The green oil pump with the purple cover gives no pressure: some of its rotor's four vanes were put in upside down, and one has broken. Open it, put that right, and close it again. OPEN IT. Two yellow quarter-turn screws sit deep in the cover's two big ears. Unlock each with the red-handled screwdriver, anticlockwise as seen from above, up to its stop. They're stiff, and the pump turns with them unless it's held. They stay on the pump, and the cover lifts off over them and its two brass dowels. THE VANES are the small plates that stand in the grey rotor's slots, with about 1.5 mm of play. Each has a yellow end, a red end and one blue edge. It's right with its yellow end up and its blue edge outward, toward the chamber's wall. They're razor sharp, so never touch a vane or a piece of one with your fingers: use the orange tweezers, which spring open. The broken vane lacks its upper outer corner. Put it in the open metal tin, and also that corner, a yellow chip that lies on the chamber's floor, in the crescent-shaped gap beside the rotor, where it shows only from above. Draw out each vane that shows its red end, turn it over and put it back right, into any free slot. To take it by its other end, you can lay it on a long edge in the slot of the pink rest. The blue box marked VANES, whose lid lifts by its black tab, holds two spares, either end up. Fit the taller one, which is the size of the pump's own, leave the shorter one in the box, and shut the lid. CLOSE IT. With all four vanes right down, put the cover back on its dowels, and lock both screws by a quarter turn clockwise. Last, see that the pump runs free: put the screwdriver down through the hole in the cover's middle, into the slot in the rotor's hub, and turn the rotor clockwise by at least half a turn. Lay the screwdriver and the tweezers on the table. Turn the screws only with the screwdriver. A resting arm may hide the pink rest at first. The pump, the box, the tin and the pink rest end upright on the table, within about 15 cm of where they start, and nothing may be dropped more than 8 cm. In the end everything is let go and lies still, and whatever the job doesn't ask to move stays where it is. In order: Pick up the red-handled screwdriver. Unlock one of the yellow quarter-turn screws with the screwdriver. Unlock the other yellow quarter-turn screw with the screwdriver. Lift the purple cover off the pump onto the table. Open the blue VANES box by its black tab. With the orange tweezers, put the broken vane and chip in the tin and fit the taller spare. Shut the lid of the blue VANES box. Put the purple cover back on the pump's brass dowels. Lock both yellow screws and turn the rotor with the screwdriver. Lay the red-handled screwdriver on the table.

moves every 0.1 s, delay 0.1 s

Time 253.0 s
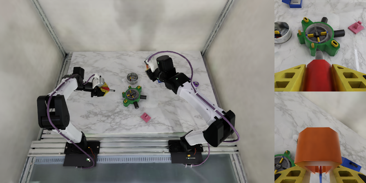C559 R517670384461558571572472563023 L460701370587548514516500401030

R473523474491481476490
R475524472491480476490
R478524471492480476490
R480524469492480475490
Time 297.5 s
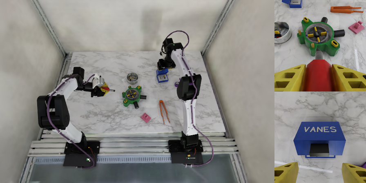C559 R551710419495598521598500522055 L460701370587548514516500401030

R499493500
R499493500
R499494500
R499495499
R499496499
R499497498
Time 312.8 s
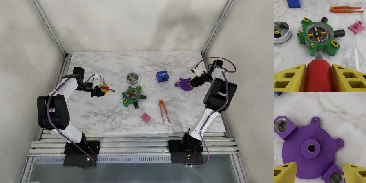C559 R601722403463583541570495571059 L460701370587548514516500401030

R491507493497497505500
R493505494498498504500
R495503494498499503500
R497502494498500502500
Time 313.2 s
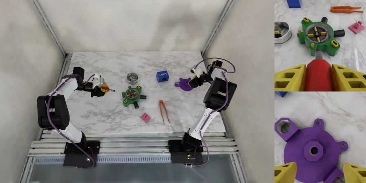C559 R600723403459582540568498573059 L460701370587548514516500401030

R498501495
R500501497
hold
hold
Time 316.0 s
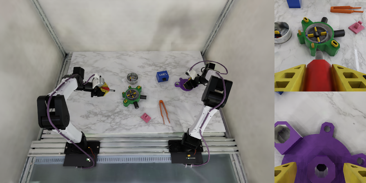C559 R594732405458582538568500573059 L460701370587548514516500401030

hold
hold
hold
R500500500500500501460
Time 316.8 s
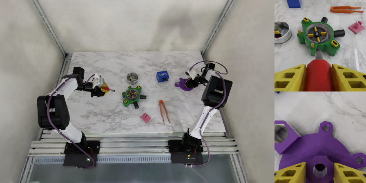C559 R595732405459583538568500573032 L460701370587548514516500401030

R500499500500500501469
R498493500
R496487500
R497482501
R498477501
R497474501
R498472502
R499471503503500499490
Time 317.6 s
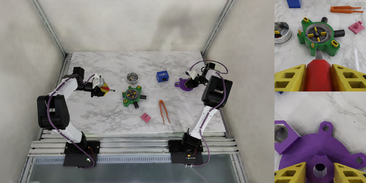C559 R594732404458583536568503573032 L460701370587548514516500401030

R499469504504500499490
R499458505504500499490
R499446506505500499490
R490432507506497498490
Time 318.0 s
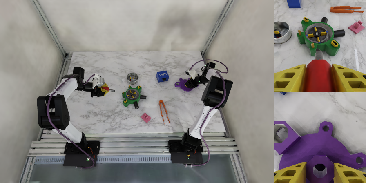C559 R594729404457584535568505573032 L460701370587548514516500401030

R480423504506495498490
R465432502506492498490
R455446501505490499490
R452462498504489499490
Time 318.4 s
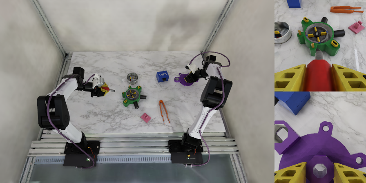C559 R586716407456583534563502578032 L460701370587548514516500401030

R453470498503490499490
R455470499505490499490
R456469500506491499490
R456469499507490499490
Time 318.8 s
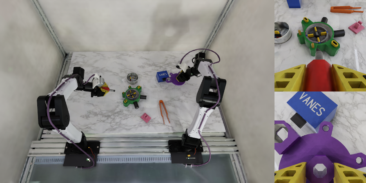C559 R571716406451583526553504585032 L460701370587548514516500401030

R456468498507490499490
R457468498508490499490
R457467496508491499490
R457466496508491499490
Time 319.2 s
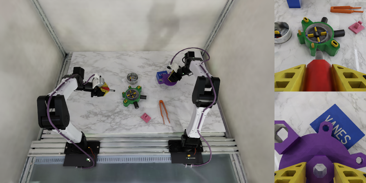C559 R556716404448583520542505591032 L460701370587548514516500401030

R457466495509491500490
R457466494509490500490
R457465493509490500490
R458465492509490500490
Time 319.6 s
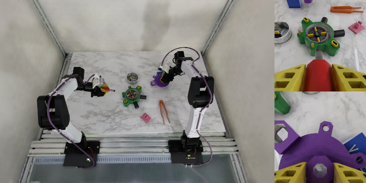C559 R542716401446583513531505595032 L460701370587548514516500401030

R458465491510491501490
R458464491510491501490
R459463491510491502490
R459464489510491502490
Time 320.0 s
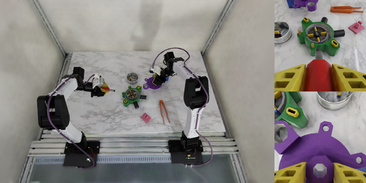C559 R528716395446584506520506598032 L460701370587548514516500401030

R459463488511491503490
R459463488511491503490
R459463486511490503490
R460463485511490504490
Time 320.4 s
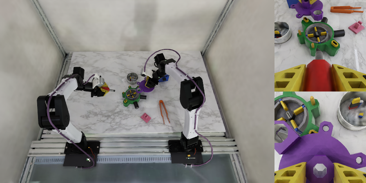C559 R515715389445584500508506599032 L460701370587548514516500401030

R461463485511490504490
R461463485511491505490
R461462485511491505490
R463462487511492505490
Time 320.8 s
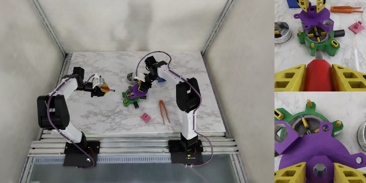C559 R503715380446584493497506600032 L460701370587548514516500401030

R472462493511494506490
R480470499511496506490
R487478504510498506490
R489483505510499505490
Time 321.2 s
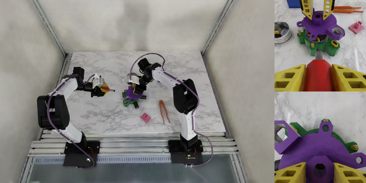C559 R497714377445583492491503599032 L460701370587548514516500401030

R490487502508499504490
R491488500507499504490
R492487501506499504490
R493487501506499503490
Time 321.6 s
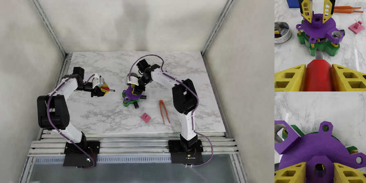C559 R495716377444583493490502599032 L460701370587548514516500401030

R493489500505499503490
R492491498504498502490
R493493498503498502490
R494492498503499502490
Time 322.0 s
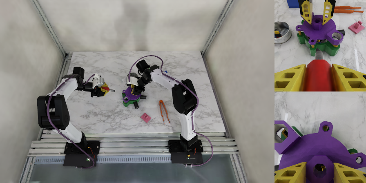C559 R494717376444583493489501599032 L460701370587548514516500401030

R495492500503499502490
R496492500503499502490
R496492500503499501490
R496492500503499502490
R496492500503499502490
R497492501503500501490
R498492501503500501490
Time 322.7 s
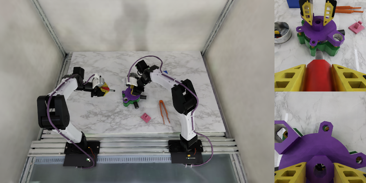C559 R493717376444582493488500599032 L460701370587548514516500401030

R499493501
R500493502
R500493502
R500492501
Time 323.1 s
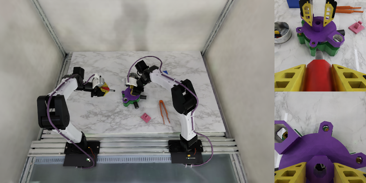C559 R493717376444583493488500599032 L460701370587548514516500401030

R500493501
R500493501
R500494500
R500497500
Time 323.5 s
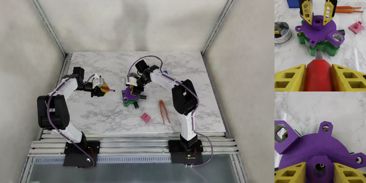C559 R493715376443582495488498599032 L460701370587548514516500401030

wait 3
R500501501
R500500502501500500490
hold
hold
R500503501500500499490
R500506501
R500507501
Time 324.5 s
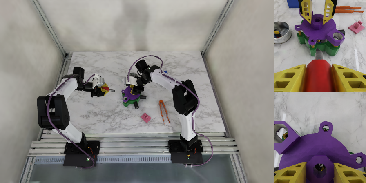C559 R493715376444582495488497599032 L460701370587548514516500401030

R500510500498500499490
R500513500498500498490
R500515499497500498490
R500518499497500497490
R500520499497500496490
R500521499497500496490
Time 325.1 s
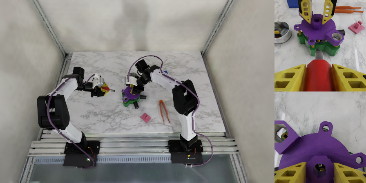C559 R493715377444583496488497599032 L460701370587548514516500401030

R500524499496499496490
R500527499496499496490
R500527499496499496490
R500527499496499496490
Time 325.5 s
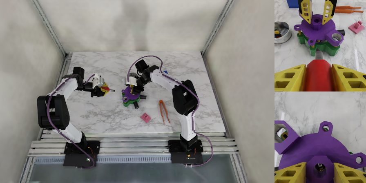C559 R493715377444583497488496599032 L460701370587548514516500401030

R500526499496499496490
R500525499496499496490
R500524498496499496490
R500524498496499497490
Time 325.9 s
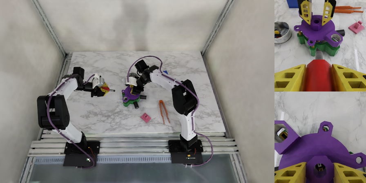C559 R493717377445583496488497599032 L460701370587548514516500401030

R500520499496499497490
R501515500498500498490
R501506500
hold
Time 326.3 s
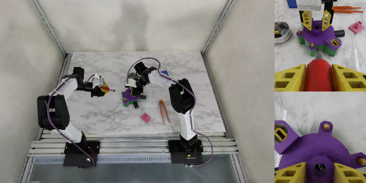C559 R493721376447584493488500599032 L460701370587548514516500401030

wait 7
R501501500500506499490
R501500501500512499490
R502500501500518499490
R502499502499522499490
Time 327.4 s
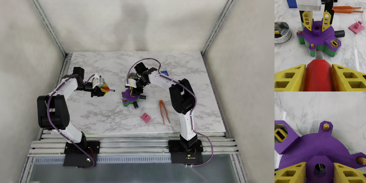C559 R492722376445583496493500600032 L460701370587548514516500401030

R503499503499524498490
R503499504499526498490
R504499504499527498490
R505499504499528498490
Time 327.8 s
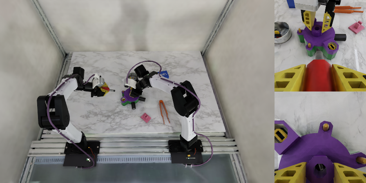C559 R492722376445583507513500599032 L460701370587548514516500401030

R506499505499528498490
R507499505499528498490
R508499505498529498490
R510499505498529498490
